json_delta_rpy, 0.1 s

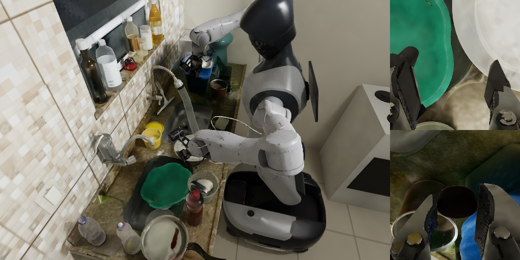R 443 -255 352, 8 2 -100, 78 -62 5, 31. L 347 317 268, 43 -37 -82, -55 -83 9, 49. Camera 136 983 1129, 17 -69 -71, -97 -25 1

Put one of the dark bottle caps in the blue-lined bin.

{"right": {"position": {"x": 4.0, "y": -11.1, "z": 9.3}, "rotation": {"roll": 0.5, "pitch": -0.6, "yaw": -1.3}, "grip": 0.00}, "left": {"position": {"x": 5.0, "y": -10.1, "z": -1.9}, "rotation": {"roll": 0.0, "pitch": 0.0, "yaw": -0.4}, "grip": 0.42}}
